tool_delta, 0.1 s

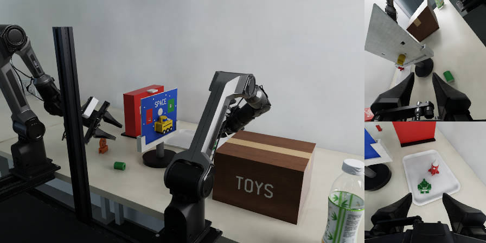R 153 414 1106, -47 69 54, 74 -1 67, 77. L -229 361 991, 90 43 -5, -36 67 -65, 44. Camera 491, 0 31 95, 100 0 0

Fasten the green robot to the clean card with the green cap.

R496493521507498496499 L487517497497493482501
